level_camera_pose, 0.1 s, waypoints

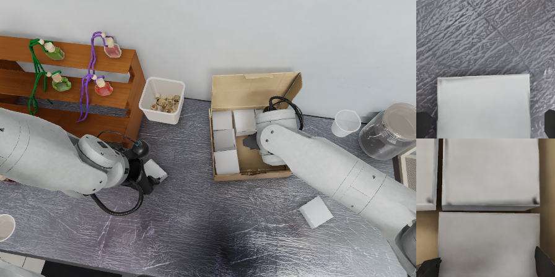R 176 776 345, 14 92 37, 98 -17 5, 61. L -160 765 248, 26 93 26, 71 0 -71, 75. Camera 815, 0 91 41, 100 0 0
R544694336514592537598483505061 L460691312526593526571500429075

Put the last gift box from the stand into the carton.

R544690335514591539598483505061 L460693312526593526571500429075
